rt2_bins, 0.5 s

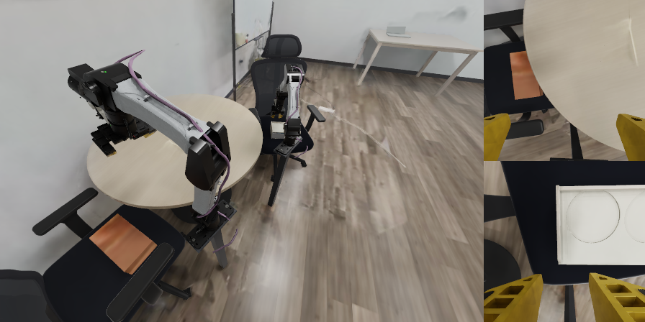R 282 -664 -102, 14 -16 -98, -78 -63 -1, 40. L 271 360 303, 48 2 -88, 2 -100 -2, 94. Camera -254 450 660, 42 -53 -74, -77 -64 2

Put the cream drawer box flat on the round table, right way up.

0 128 128 128 128 128 128 146 128 128 128 128 128 128 0
